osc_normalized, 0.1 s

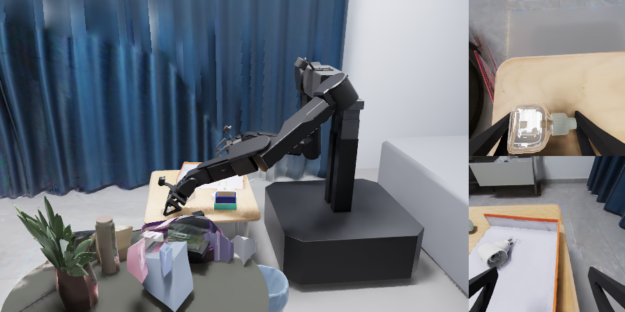R 435 -232 107, 92 0 -39, -2 -100 -3, 99. L 671 195 24, 63 -5 -77, -7 -100 2, 66. Camera 575 1781 824, -10 -93 -34, -99 11 0

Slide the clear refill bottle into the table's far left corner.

[0.000, 0.000, 0.000, 0.000, 0.000, 0.000, -0.97, 0.003, -0.001, -0.029, -0.002, 0.005, -0.014, -0.17]
